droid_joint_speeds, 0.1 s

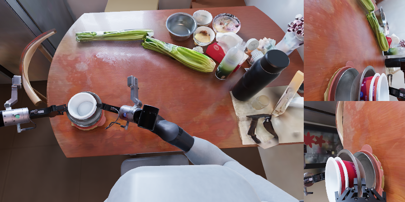R joints 20 2 -52 -91 97 17 -38, 398 219 99, 42 77 -48, -1 -52 -85, 7. L joints -38 75 62 -66 -91 56 -57, 397 362 101, 27 -82 -50, -1 -53 85, 7. Camera 117 26 822, 37 -3 -93, -9 -100 0

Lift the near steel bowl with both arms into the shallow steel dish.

[-0.01, -0.01, -0.04, 0.12, -0.06, -0.02, 0.14, 1.00, -0.01, -0.12, 0.04, 0.18, 0.16, -0.06, -0.16, 1.00]
